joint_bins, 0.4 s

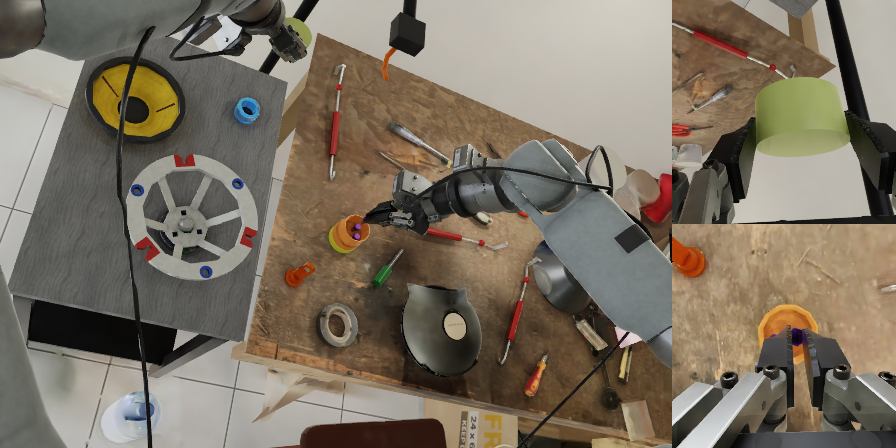R joints 31 38 -81 85 38 -24 -57, 507 -192 100, 3 34 -94, 100 -7 1, 11. L joints -39 -59 86 -73 85 -29 -13, 699 27 217, 45 -54 -71, 77 64 0, 55. Camera 82 235 926, 40 -37 -84, 11 -89 44

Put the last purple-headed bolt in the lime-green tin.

116 133 127 124 129 132 139 0 128 128 128 128 128 128 128 36
